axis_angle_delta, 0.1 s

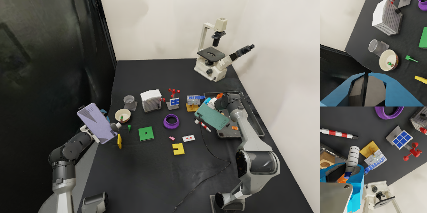R 497 -288 159, 58 0 -82, 51 78 36, 28. L 328 254 267, 86 -17 -48, -50 -43 -75, 52. Camera -112 -6 858, 66 1 -75, 1 -100 -1

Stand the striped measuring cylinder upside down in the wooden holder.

right position: 0.3 -4.8 0.2; rotation: -0.99 -0.01 0.11 9.6; gripper: 1.8
left position: 0.4 0.5 0.2; rotation: 0.52 -0.60 0.61 1.2; gripper: 5.3
